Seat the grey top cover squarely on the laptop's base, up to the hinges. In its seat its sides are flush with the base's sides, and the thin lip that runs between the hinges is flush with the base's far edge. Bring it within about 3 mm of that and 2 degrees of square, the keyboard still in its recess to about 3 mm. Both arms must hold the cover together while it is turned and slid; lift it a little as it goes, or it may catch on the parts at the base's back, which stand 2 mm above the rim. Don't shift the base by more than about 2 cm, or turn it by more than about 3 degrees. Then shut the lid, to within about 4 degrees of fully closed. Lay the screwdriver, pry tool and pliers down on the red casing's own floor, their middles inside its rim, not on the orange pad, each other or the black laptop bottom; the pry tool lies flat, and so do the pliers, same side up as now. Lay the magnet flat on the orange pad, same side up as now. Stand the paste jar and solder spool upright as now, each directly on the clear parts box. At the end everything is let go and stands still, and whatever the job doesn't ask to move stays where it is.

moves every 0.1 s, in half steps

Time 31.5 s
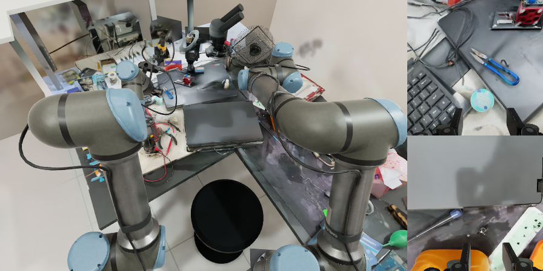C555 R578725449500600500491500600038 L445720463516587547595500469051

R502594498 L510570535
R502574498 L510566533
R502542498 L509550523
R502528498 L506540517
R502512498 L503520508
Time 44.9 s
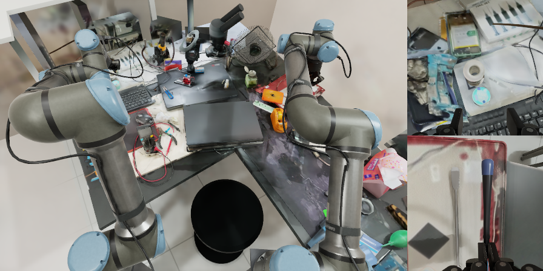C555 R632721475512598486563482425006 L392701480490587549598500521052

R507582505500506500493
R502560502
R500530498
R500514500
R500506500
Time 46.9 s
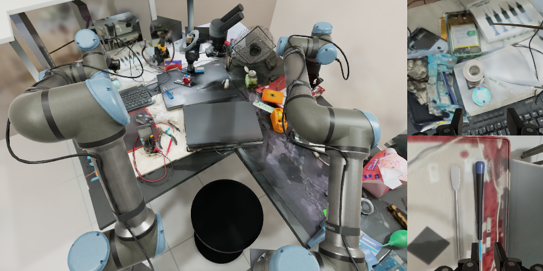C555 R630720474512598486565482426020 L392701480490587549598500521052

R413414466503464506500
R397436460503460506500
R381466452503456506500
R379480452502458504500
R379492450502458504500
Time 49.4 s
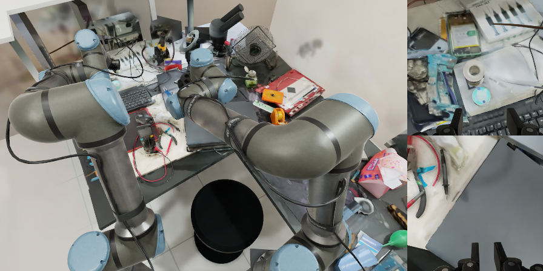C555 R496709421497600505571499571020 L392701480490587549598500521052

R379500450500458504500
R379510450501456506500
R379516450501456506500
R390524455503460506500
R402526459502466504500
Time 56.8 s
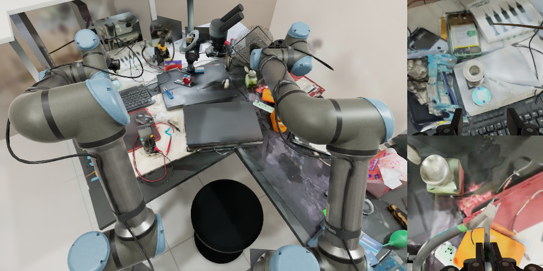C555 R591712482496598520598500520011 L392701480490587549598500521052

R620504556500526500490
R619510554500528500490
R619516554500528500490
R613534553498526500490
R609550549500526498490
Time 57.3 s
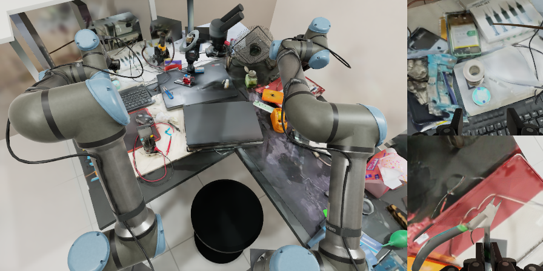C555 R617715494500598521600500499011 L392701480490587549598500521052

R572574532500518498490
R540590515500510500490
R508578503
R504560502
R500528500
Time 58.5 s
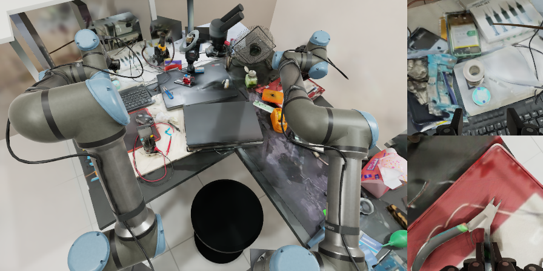C555 R624731498501598521600500493016 L392701480490587549598500521052

R500500500500500500513
hold
R500476500
R500450500
R500420496
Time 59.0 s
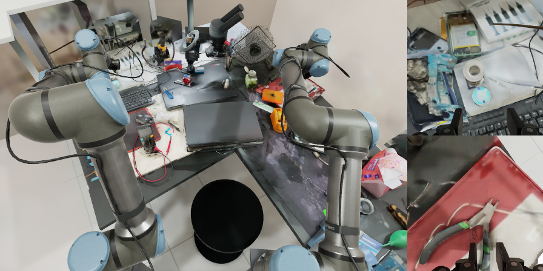C555 R624727497501598520600500493024 L392701480490587549598500521052

R499404494
R498396486
R500396480
R499406478
R500418480
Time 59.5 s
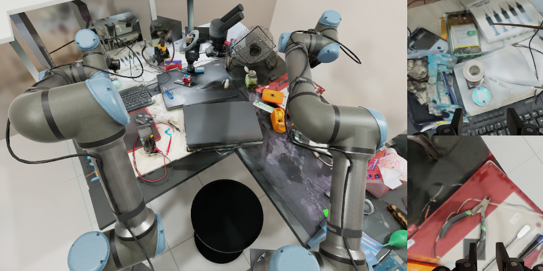C555 R623706494501598520600500493024 L392701480490587549598500521052

R501450488
R500474496
R500492500
R500494500
hold
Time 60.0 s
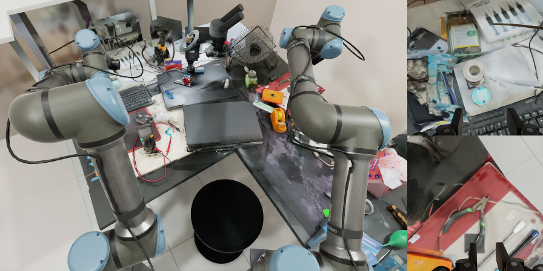C555 R623702493501598521600500493024 L392701480490587549598500521052

hold
hold
hold
hold
hold
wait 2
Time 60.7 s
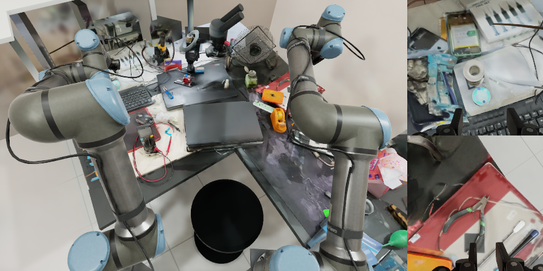C555 R623701493501598521600500493024 L392701480490587549598500521052

hold
hold
hold
hold
hold
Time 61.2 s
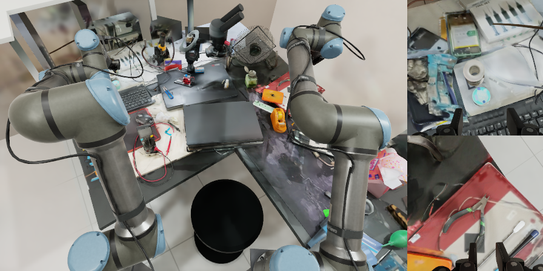C555 R623701493501598521600500493024 L392701480490587549598500521052

done
